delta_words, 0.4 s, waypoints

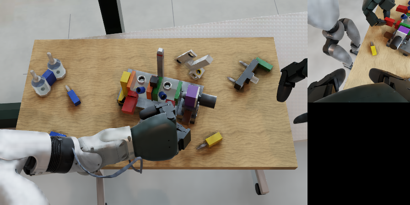R 225 555 275, -59 74 -33, -35 13 93, 40, tips -28 53 125, -26 100 122, -53 37 50. L 6 649 288, 15 72 68, 97 1 -23, 13, tips 16 71 117, 19 91 115, 49 35 46. Camera 803, -3 89 46, 100 3 0

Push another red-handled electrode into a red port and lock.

R right 0 open 5t500500500i500499500m500500500 L right 2 up 2 away 6 tipaway 1 ccw 1 close 13i500500500
